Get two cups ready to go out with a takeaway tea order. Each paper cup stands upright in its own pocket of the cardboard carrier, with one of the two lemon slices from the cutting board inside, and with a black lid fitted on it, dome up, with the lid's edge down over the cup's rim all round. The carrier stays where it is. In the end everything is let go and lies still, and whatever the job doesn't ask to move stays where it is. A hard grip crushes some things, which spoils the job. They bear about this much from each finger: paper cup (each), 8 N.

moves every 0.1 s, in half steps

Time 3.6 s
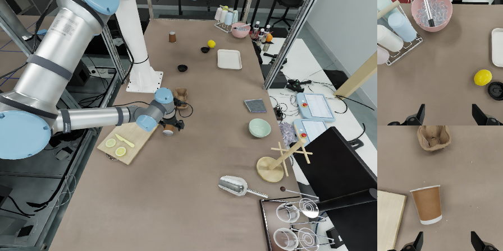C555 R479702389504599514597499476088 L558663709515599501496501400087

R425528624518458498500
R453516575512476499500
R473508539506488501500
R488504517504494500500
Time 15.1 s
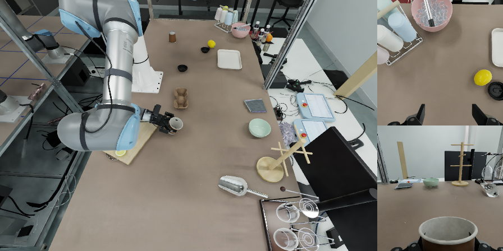C555 R490712398593533482481500402078 L558663709515599501496501400087

R475512507
R475512505
R481508506
R481508504
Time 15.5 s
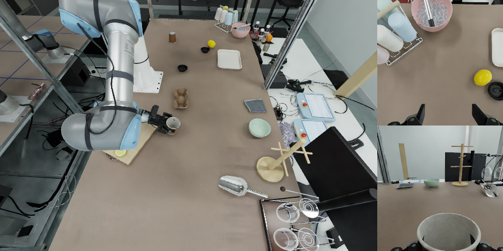C555 R487713398593531482482499402078 L558663709515599501496501400087

R483506504
R483504504
R483504504
R485504504
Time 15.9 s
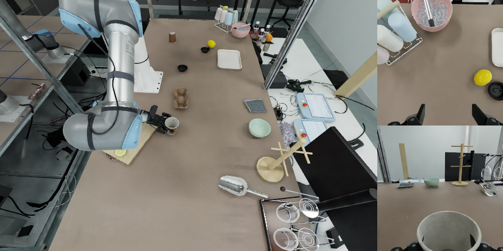C555 R485714399593531482482499402078 L558663709515599501496501400087

R486504502
R488504503
R488504503
R490502503
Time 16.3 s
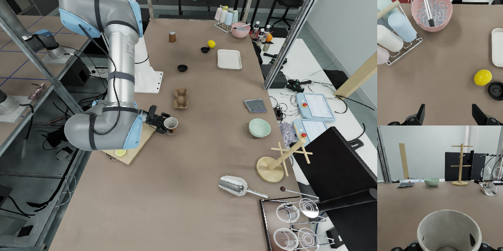C555 R484714399593531482482499402078 L558663709515599501496501400087

R490502503
R490502503
R490502503
R492502503
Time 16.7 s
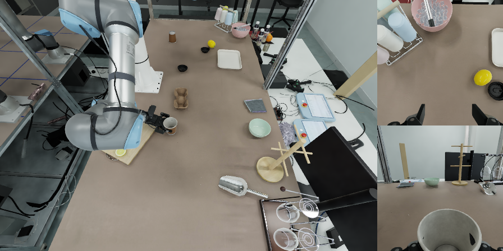C555 R483714399593531482482499402078 L558663709515599501496501400087

R492502501
R492502501
R492502501
R492502503
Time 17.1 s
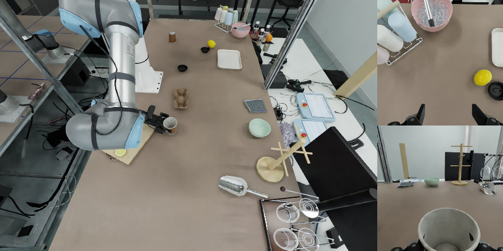C555 R482715399593531482482499402078 L558663709515599501496501400087

R492502503
R492502503
R494502501
R496502502
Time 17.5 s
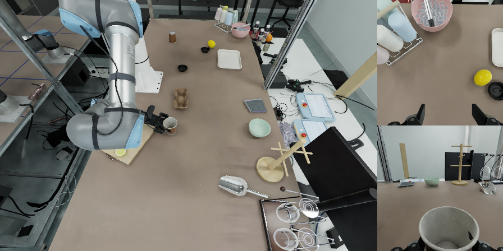C555 R481715399593531482482499402078 L558663709515599501496501400087

hold
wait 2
R504504497
R511506495
R511498495
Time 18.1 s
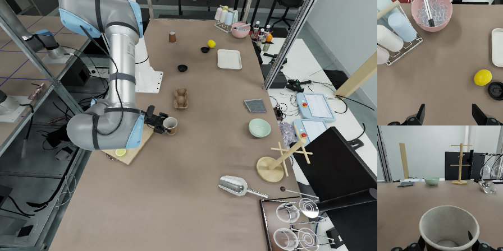C555 R481715400593531482482500402078 L558663709515599501496501400087

R511490495
R507476495
R504464497
R502466496
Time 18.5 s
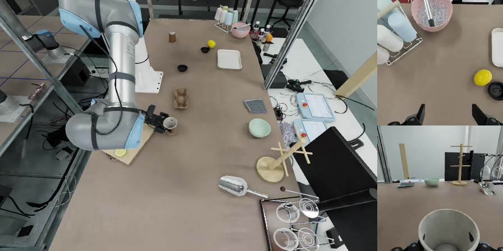C555 R482713399593531482482500402078 L558663709515599501496501400087

R502462498
R502460498
R502456498
R500452498
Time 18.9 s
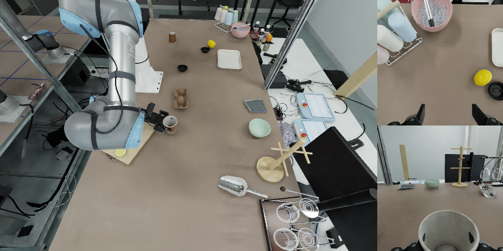C555 R482709399593531483482500402078 L558663709515599501496501400087

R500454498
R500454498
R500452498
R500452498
